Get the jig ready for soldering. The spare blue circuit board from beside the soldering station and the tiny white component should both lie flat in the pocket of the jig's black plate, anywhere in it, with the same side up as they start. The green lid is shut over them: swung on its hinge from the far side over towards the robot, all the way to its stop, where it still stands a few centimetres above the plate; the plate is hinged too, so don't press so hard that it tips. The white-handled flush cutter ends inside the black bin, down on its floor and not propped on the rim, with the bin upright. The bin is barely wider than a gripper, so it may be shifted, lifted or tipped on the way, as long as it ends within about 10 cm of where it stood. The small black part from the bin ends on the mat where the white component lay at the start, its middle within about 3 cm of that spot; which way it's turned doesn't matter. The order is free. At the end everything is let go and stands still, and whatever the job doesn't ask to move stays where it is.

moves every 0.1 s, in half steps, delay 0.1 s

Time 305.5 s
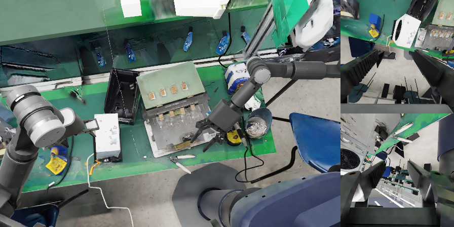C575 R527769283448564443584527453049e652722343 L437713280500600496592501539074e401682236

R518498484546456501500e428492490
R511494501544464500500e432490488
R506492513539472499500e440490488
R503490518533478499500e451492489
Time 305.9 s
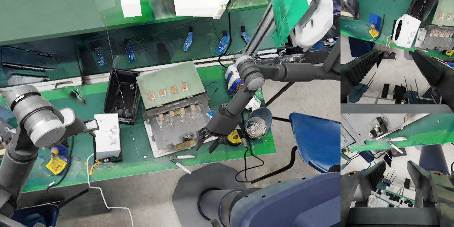C575 R532770282465582455593535492049e638720341 L437713280500600496592501539074e401682236

R501490516525484499500e464492492
R496492507513492501500e480496495
R496494501e493498498
hold
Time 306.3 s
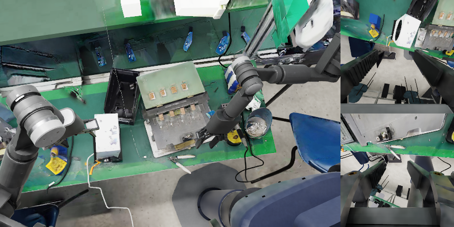C575 R532769284469588465594535506049e631719340 L437713280500600496592501539074e401682236

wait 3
R506512513513492501500e495486506
R521536552539474497500e487450518
R540552603569454493500e479410527
R546542645582446489500e475388530
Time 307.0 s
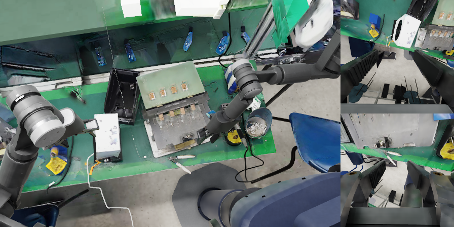C575 R535774292474594479591531526049e629712342 L437713280500600496592501539074e401682236

R542520652577450486500e479390523
R528502611553468489500e487422512
R510496547520488496500e495468504
R503498510
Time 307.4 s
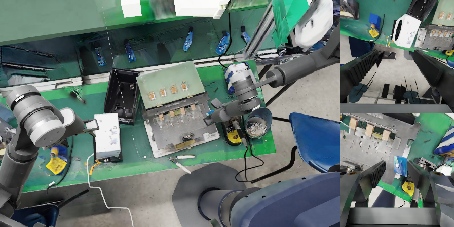C575 R542778317482597517580504560049e625695346 L437713280500600496592501539074e401682236

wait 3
R501502502
R501504502502502499500
R502504501
R502504499
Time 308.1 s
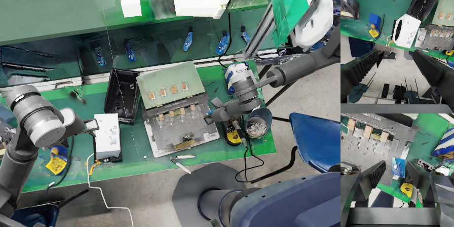C575 R542778318482597518580504560049e626694346 L437713280500600496592501539074e401682236

R502504501499502498500
R502504501
R501504502
R501504502500502500500
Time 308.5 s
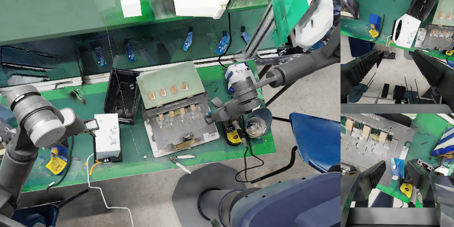C575 R543779318483597518580503560049e625694346 L437713280500600496592501539074e401682236

R500504500
R502504499
R502504501500502500500e501490502
R502506501e501490502
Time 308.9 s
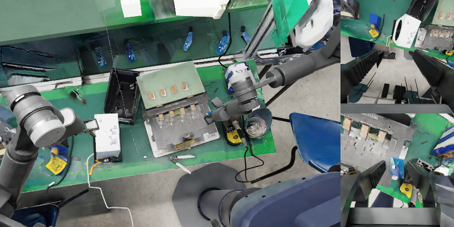C575 R543780318483597518581503559049e625694346 L437713280500600496592501539074e401682236

R503504503
R500504500
R500504500
R500506500
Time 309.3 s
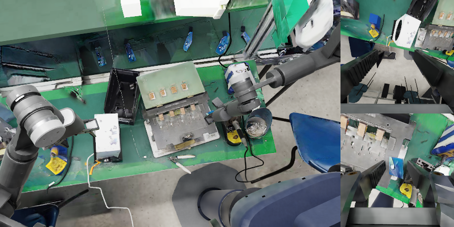C575 R544781319484597519581502558049e625694346 L437713280500600496592501539074e401682236

R500506500
R500504500
R499504498
R499506498
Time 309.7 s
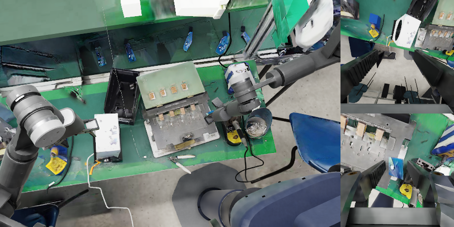C575 R544781319484597519581502558049e626694346 L437713280500600496592501539074e401682236

R500506500
R500504500
R500504500
R500504500
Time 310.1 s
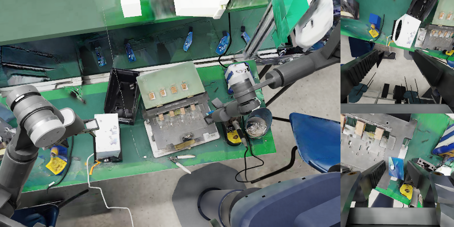C575 R543782319484597519581502558049e625694346 L437713280500600496592501539074e401682236

R500504500e498490501
R500506500e498490501
R500504500
hold
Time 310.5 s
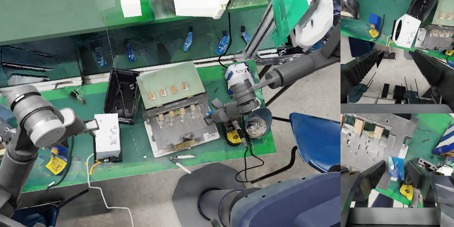C575 R543783319484597519581503559050e625694346 L437713280500600496592501539074e401682236

hold
R500498500
R502496501
R502496501
hold
R498500499
R497500497
R499498498500500500495
R499496498500500500495
R499496498500500500495
R498498501500500500490
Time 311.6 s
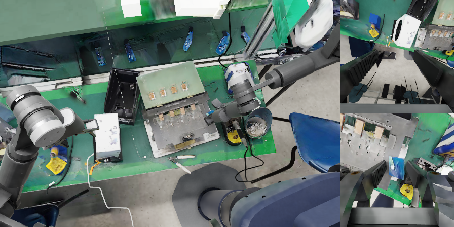C575 R543783318484597519581503558046e625693346 L437713280500600496592501539074e401682236

R498500501500500500490
R500500500500500500490
R500500500500500500492
R500500500500500500493
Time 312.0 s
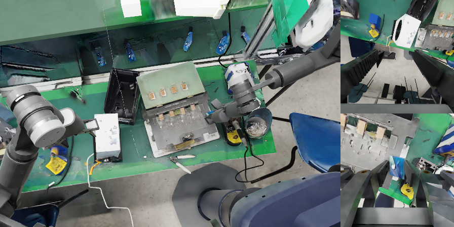C575 R543783318483597518581503558035e625693346 L437713280500600496592501539074e401682236

hold
hold
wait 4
R500496500
R500490500
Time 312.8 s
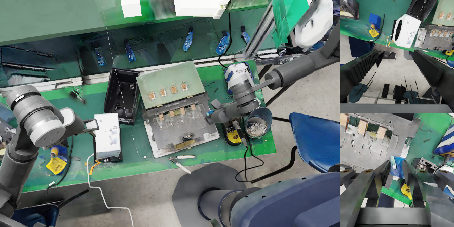C575 R543782317483597518581503559029e625693346 L437713280500600496592501539074e401682236

R495486497
R490482495
R492488494
R495494497
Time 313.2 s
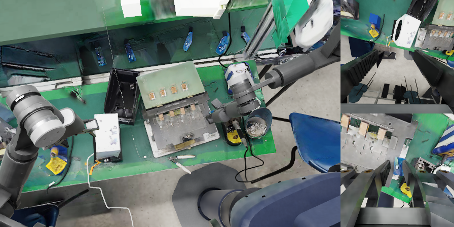C575 R543780317484597519581502559029e624692346 L437713280500600496592501539074e401682236

hold
hold
hold
hold
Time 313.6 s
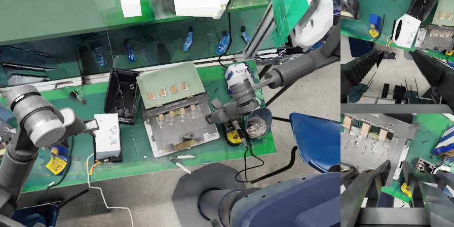C575 R542780317484597519581502559029e624691346 L437713280500600496592501539074e401682236

R507492502497500497540
R512484505492500494540
R520474511487502489532
R527468515485502485513
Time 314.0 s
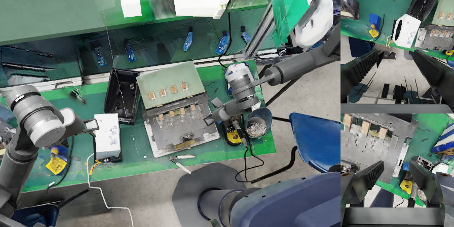C575 R544778317487598514581502559061e624690346 L437713280500600496592501539074e401682236

R520472513488502489500
R515478510490502493500
R508488506495502497500
R502498506
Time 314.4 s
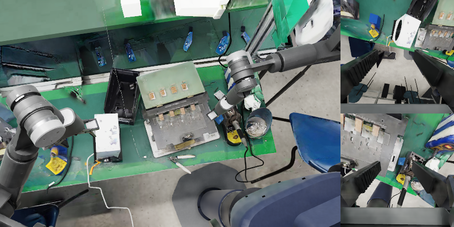C575 R548773319495600506581501558068e626688347 L437713280500600496592501539074e401682236

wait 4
R498500501e498502499
R496498499500494500500e498506499
R494498500498490501500e498510499
R490496501498486501500e497516497
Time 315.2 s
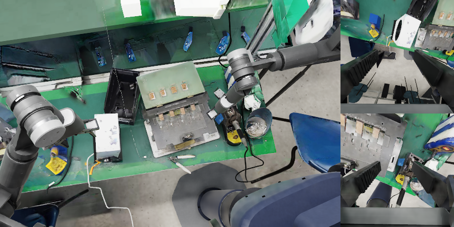C575 R548772320494600506580501560068e626689348 L437713280500600496592501539074e401682236

R487496504498482501500e494522495
R484496503498480501500e494526493
R485496504498478501500e491528492
R483496505496474501500e493532492
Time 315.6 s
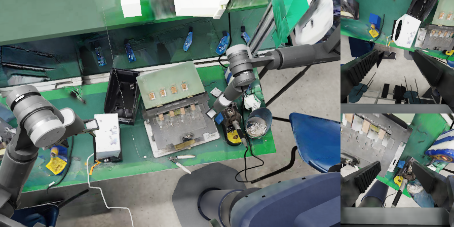C575 R546771321494600505572501569068e626692347 L437713280500600496592501539074e401682236

R483498505496472499500e493536490
R487500506496472499500e492538488
R489500505494470502500e494540487
R492502507494470500500e494542487
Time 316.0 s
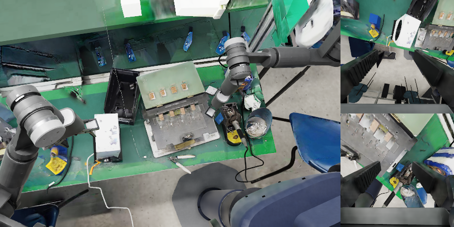C575 R543770323493600501552503585068e624700345 L437713280500600496592501539074e401682236

R494504508494470500500e491540484
R498506509492468500500e493540483
R502508508491468498500e495542483
R506510507491470498500e493540481
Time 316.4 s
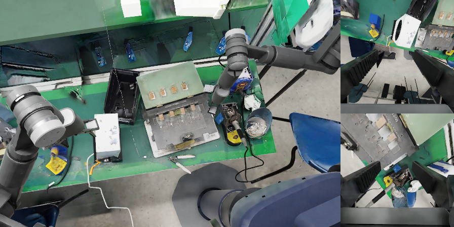C575 R542771326494600495529506595068e624708342 L437713280500600496592501539074e401682236

R509512504489470499500e494540481
R511514503487472499500e497538482
R513516501487472499500e497536482
R516516499487474499500e497534482
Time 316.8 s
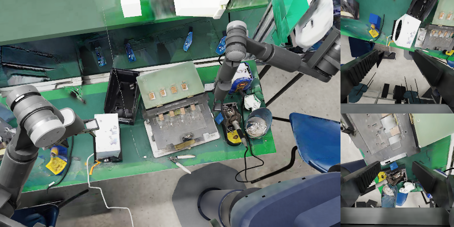C575 R544773328497599489509512599068e623715338 L437713280500600496592501539074e401682236

R518516497487476499500e499532482
R518516497488478501500e499530484
R515516496488480501500e500526485
R517514495488482501500e498522486
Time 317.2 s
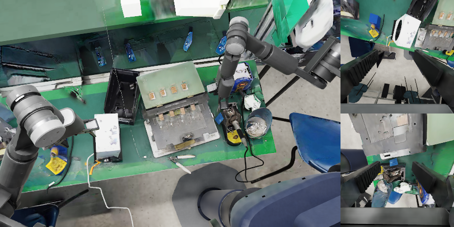C575 R548776328500598479487521597068e622722334 L437713280500600496592501539074e401682236

R515512496490486501500e499520488
R512510497492490500500e499514490
R507508496494492500500e498510492
R503504497e499506496
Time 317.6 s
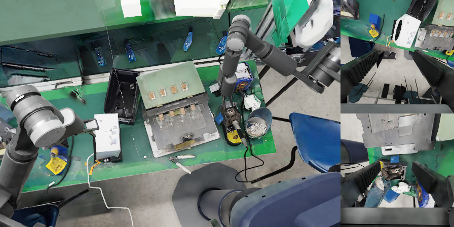C575 R552779328502596473477527594068e622726332 L437713280500600496592501539074e401682236

Re499504498
hold
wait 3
R500502500500498500496
R501504498
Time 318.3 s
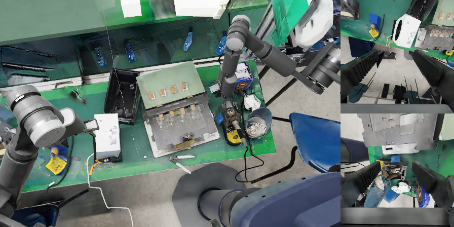C575 R552779327503596472476528593068e622726332 L437713280500600496592501539074e401682236

R501504498
R499504498
R499504498
R499504498
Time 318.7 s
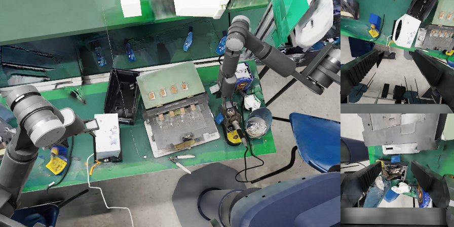C575 R552779327503596472475528593065e622727332 L437713280500600496592501539074e401682236

R499504498498500501495
R501504498498500501495
R501506498
R499506498
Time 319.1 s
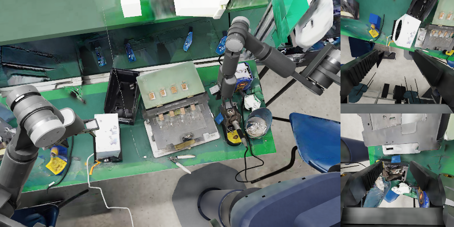C575 R552780326503596472475528593060e622727331 L437713280500600496592501539074e401682236

R499504498
R501504498
R501506498
R500504500
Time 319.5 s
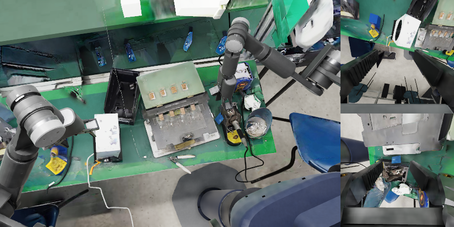C575 R552781326503596471475529593060e622728331 L437713280500600496592501539074e401682236

R500504500499500498495
R499504498499500498495
R499504498
R499504498
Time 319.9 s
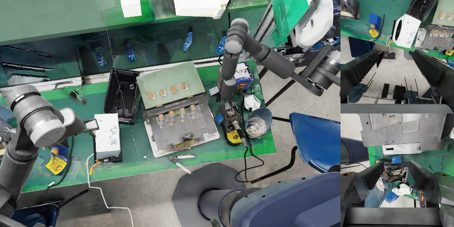C575 R552782326503596471476529593055e622728331 L437713280500600496592501539074e401682236

R501506498
R501506498
R499504498
R499504498
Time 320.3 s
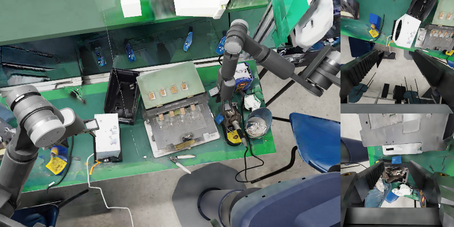C575 R552783325503596471476529593055e622728330 L437713280500600496592501539074e401682236

R502504499500500500495
R501504498500500500495
R499506498500500500495
R499506498
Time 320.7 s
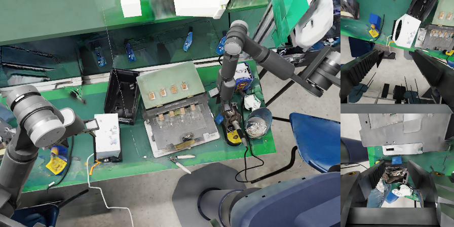C575 R552783325503596471476529593050e622729330 L437713280500600496592501539074e401682236

R501504498
R501504498
R499506498
R500504500
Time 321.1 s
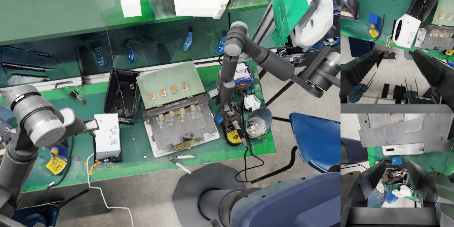C575 R552784324503596471476529593049e622729330 L437713280500600496592501539074e401682236

R500504500
R499504498
R501506498
R501506498
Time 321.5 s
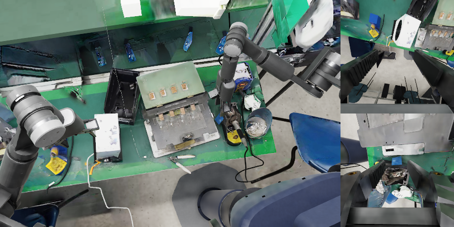C575 R552785324503596471476529593049e622730330 L437713280500600496592501539074e401682236

R501506498
R499504498498500499500e502494506
R499504498e502494506
R502504501
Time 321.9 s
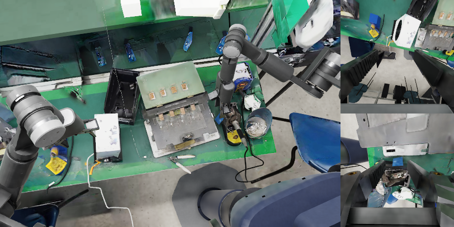C575 R552786323504595470476530592049e623730329 L437713280500600496592501539074e401682236

R502504499
R502506499
R500506500
R500504500
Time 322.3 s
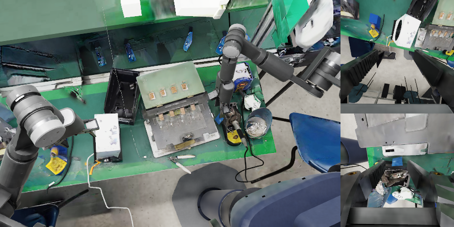C575 R552787323504595470476530592049e623730330 L437713280500600496592501539074e401682236

R502504499
R501506498
R499506498
R500504500
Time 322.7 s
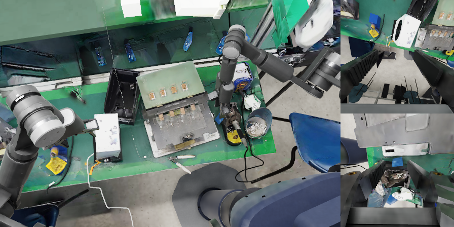C575 R552788323504595470476530592049e623730330 L437713280500600496592501539074e401682236

R502504499
R502504499
R501506498
R499506498
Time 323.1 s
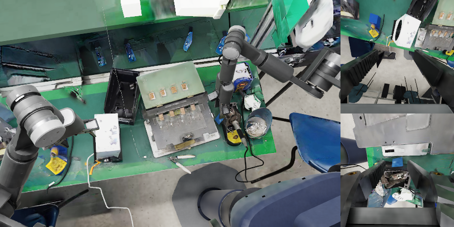C575 R552788323504595470476530592049e623730329 L437713280500600496592501539074e401682236

R500506500
R502504499
R501504498
R501504498
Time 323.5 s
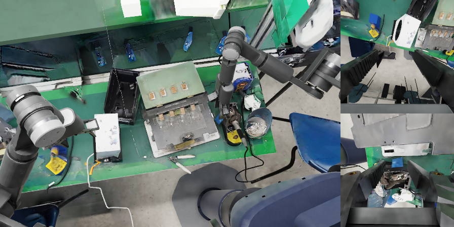C575 R552789322504595470476530592049e623731329 L437713280500600496592501539074e401682236

R500504500
R500506500
R502506499
R501506498
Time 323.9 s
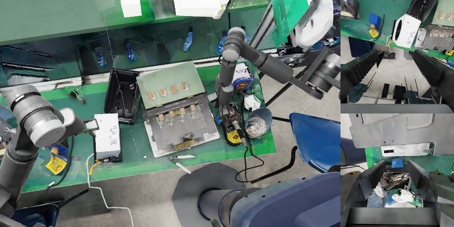C575 R552790322504595470476530592049e623731329 L437713280500600496592501539074e401682236

R501506498
R502506499
R500506500
hold
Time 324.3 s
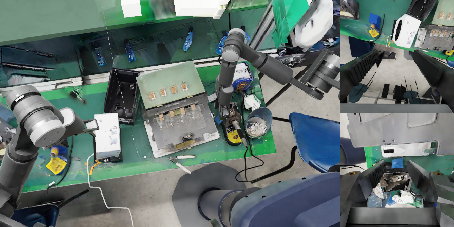C575 R552791322504595470476530592049e624732329 L437713280500600496592501539074e401682236

R499502498
R501504498
R502506499
R501506498
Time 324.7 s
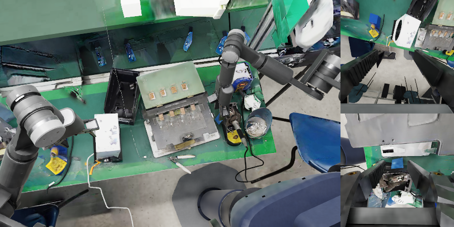C575 R552792322504595470476530592049e624732328 L437713280500600496592501539074e401682236

R501506498
R500504500
hold
hold
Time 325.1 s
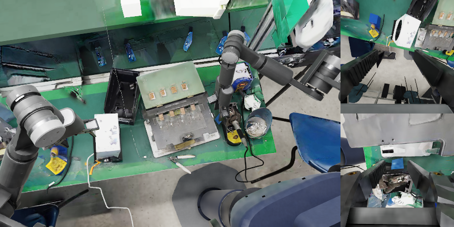C575 R552793321504595470476530592049e624733328 L437713280500600496592501539074e401682236

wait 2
R500502500
R502504499
R502504499
R502506499
R502506499
R502506501
R501506502502502499500
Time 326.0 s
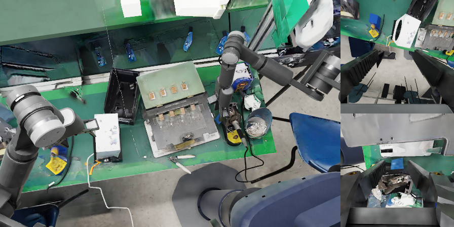C575 R552794321504595470476530592049e624733328 L437713280500600496592501539074e401682236

R500506500
R502506499
R502504499
R502504499
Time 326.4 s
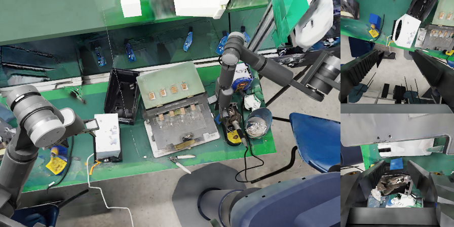C575 R552795321504595471477530593049e625734328 L437713280500600496592501539074e401682236

R501506498
R501506498
R502504499
R500504500
